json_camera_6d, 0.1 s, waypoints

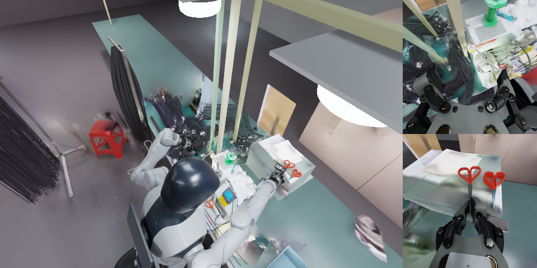R 555 279 1418, 67 -29 69, 71 52 -47, 2. L -29 98 1472, 81 32 50, 11 74 -66, 121. Camera 1523, 0 -67 -74
{"right": {"position": [0.555, 0.279, 1.418], "rotation": [0.225, -0.802, -0.554, 0.710, 0.524, -0.471], "gripper": 0.002}, "left": {"position": [-0.029, 0.098, 1.472], "rotation": [0.582, -0.587, -0.562, 0.112, 0.743, -0.660], "gripper": 0.121}}

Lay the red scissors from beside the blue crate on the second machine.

{"right": {"position": [0.555, 0.280, 1.419], "rotation": [0.227, -0.801, -0.555, 0.708, 0.526, -0.470], "gripper": 0.000}, "left": {"position": [-0.029, 0.098, 1.472], "rotation": [0.582, -0.587, -0.562, 0.112, 0.743, -0.660], "gripper": 0.121}}
